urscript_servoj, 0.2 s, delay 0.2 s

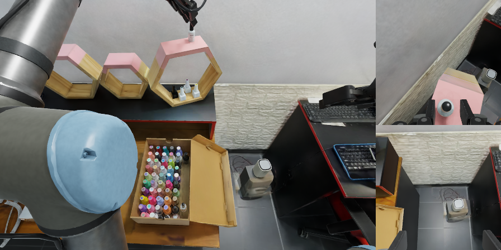R joints -73 -55 -110 -78 84 15, 379 -362 463, 49 1 -87, 0 -100 -1, 88. L joints -95 -116 -47 -84 70 40, 726 7 510, 34 -40 -85, -77 -64 0, 32. Camera 71 -2 791, 59 2 -80, 2 -100 -1
servoj([-1.2712, -0.9593, -1.9204, -1.3580, 1.4597, 0.2631]) # right
rq_move(0) # right
servoj([-1.6615, -2.0202, -0.8238, -1.4636, 1.2164, 0.7026]) # left
rq_move(161) # left

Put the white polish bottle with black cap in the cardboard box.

servoj([-1.6665, -2.0270, -0.8370, -1.4408, 1.2183, 0.6976]) # left
rq_move(255) # left
